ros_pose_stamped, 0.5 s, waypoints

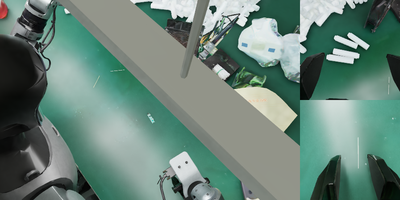R 232 -199 30, 5 49 -87, 99 -13 -2, 32. L 354 286 156, 73 -30 -61, -35 -94 5, 82. Camera 126 -201 722, 23 31 -92, 80 -61 0
right_pose: {position: {x: 0.2316, y: -0.1995, z: 0.0304}, orientation: {x: -0.728, y: -0.636, z: -0.188, w: 0.175}}
right_gripper: {position: 0.0324}
left_pose: {position: {x: 0.3536, y: 0.2857, z: 0.1555}, orientation: {x: 0.887, y: -0.147, z: 0.427, w: 0.100}}
left_gripper: {position: 0.0818}

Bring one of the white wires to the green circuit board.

right_pose: {position: {x: 0.2385, y: -0.1909, z: 0.0161}, orientation: {x: -0.731, y: -0.632, z: -0.188, w: 0.176}}
right_gripper: {position: 0.0156}
